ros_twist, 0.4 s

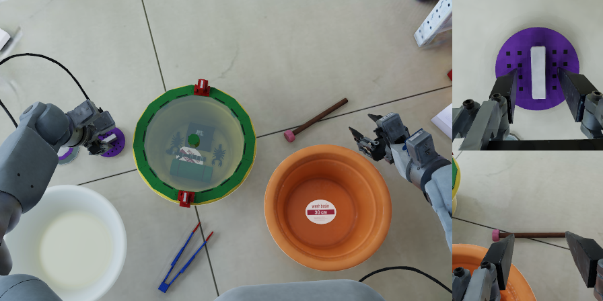R 445 -268 234, 65 34 -68, 50 -87 4, 52. L 496 338 25, 13 -24 -96, -88 -48 0, 39. Camera 112 53 1433, 23 -1 -97, -6 -100 0

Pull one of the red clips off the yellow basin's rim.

right_twist: {linear: {x: 0.107, y: 0.247, z: -0.017}, angular: {x: -0.13, y: 0.14, z: 0.60}}
right_gripper: {position: 0.046}
left_twist: {linear: {x: -0.009, y: -0.037, z: 0.185}, angular: {x: -0.07, y: 0.00, z: -0.20}}
left_gripper: {position: 0.040}
